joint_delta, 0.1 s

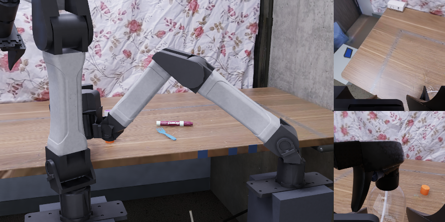R joints 60 144 95 46 49 1, 424 221 53, 98 18 -5, 18 -98 3, 74. L joints 22 86 95 -55 -1 1, 345 392 256, 64 27 -72, 37 -93 -2, 61. Camera -797 310 430, 92 -29 -26, -30 -95 0

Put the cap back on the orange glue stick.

R528454437554549518499 L506495481530496478501
